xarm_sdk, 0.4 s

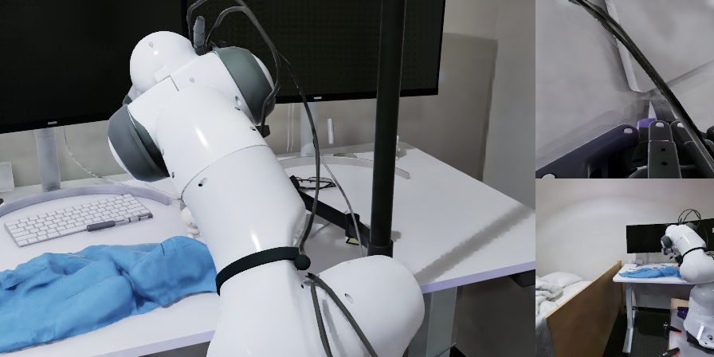R 644 38 15, -27 -48 -83, -73 -46 50, 0. Camera -534 81 567, 93 -5 -36, -5 -100 0
arm.set_servo_cartesian([644.3, 38.3, 14.9, 149.0, -13.5, -50.0])
arm.set_gripper_position(0)

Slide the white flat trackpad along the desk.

arm.set_servo_cartesian([649.2, 34.1, 17.9, 148.8, -13.4, -50.1])
arm.set_gripper_position(1)
